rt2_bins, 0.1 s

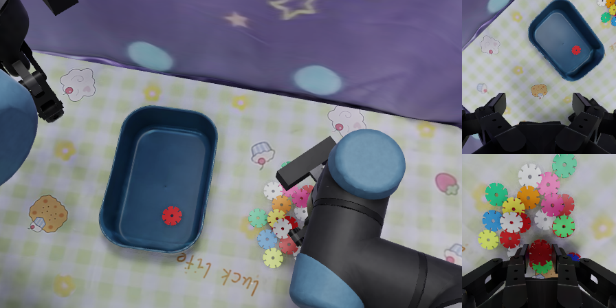R 273 -152 47, 0 0 -100, 67 -74 -1, 30. L 326 230 311, -1 1 -100, -68 -73 0, 85. Camera 79 -35 802, 37 5 -93, 13 -99 0

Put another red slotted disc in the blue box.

0 128 129 128 128 128 128 165 128 128 128 128 128 128 0
